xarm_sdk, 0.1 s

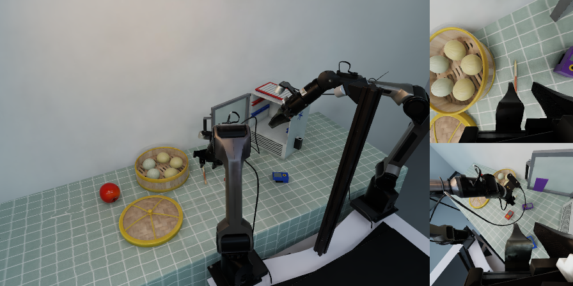R 279 -13 291, 35 59 -73, 65 -72 -27, 36. L 425 177 62, 44 7 -90, -31 -92 -23, 43. Camera -441 580 841, 73 -37 -58, -45 -89 0
right.set_servo_cartesian([279.3, -13.2, 291.1, -159.9, -38.8, 29.1])
right.set_gripper_position(312)
left.set_servo_cartesian([424.9, 176.9, 62.1, -165.9, -22.5, -24.1])
left.set_gripper_position(375)

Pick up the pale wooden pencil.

right.set_servo_cartesian([285.7, -14.6, 306.1, -163.4, -42.3, 32.5])
right.set_gripper_position(308)
left.set_servo_cartesian([424.9, 176.9, 62.1, -165.9, -22.5, -24.2])
left.set_gripper_position(366)
